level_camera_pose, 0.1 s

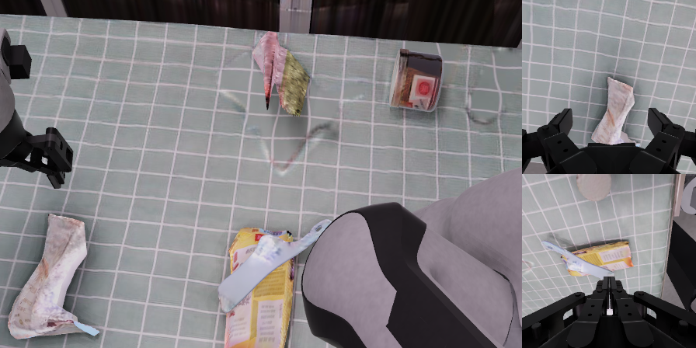R 78 707 224, -40 91 12, -28 0 -96, 1. L -286 739 368, 0 100 -1, 100 0 5, 85. Camera 890, 0 89 46, 100 0 0
R520677306460591512472500404001 L429685342500600499600500505085

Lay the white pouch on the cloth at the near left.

R519677306460591512472500404041 L428685342500600500600500505085
